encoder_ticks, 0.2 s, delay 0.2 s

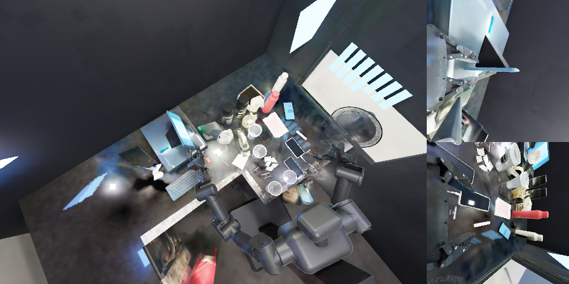R joints 12 -13 -41 -134 21 57 78, 392 -430 106, 75 28 -60, 35 -94 0, 108. L joints -22 21 7 -90 42 33 6, 691 380 137, 97 2 -23, 10 -93 36, 45. Camera 349 353 1325, 26 -10 -96, -37 -93 0
2182,1901,1579,521,2282,2696,2932,108,1801,2282,2125,1024,2528,2427,2120,45

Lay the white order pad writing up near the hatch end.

1985,1775,1892,581,2379,2977,2812,108,1929,2302,2196,838,2597,2493,2154,46
